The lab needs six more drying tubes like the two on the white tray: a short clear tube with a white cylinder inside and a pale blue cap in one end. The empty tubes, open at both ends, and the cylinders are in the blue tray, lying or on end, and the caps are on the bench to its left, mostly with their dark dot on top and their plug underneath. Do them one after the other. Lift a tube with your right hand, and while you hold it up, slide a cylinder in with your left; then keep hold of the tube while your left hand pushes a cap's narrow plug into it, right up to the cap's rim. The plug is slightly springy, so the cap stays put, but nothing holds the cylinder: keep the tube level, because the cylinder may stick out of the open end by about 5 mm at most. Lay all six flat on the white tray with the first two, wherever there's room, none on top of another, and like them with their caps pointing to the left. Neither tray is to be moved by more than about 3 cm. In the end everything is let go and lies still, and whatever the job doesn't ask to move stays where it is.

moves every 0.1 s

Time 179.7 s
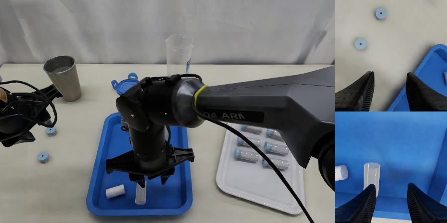C547 R493613303501600496599500513035 L438589320500591541576474559036

R488499494501506499500
R489499494502506499500
R490499494502505499500
R491499495502504499500
R492499496502503499500
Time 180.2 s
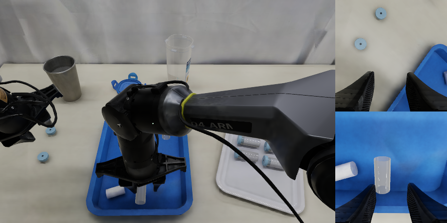C547 R490613300501600497600499505035 L438589320500591541576474559036

R492498497501503499500
R493499497501503499500
R494498498
R496498499
R497498500
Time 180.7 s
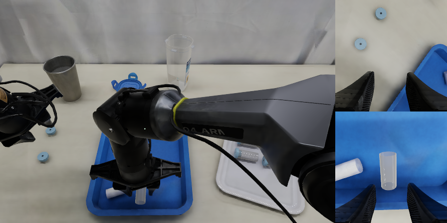C547 R488613298502600497600498500035 L438589320500591541576474559036

R498498501
R498498501
R498498502
R498498502
R499499502
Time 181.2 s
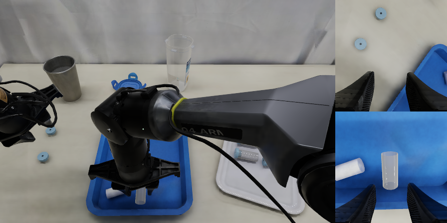C547 R487613298502600497600498501035 L438589320500591541576474559036

hold
hold
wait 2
R500506499
R499512499
R499517499
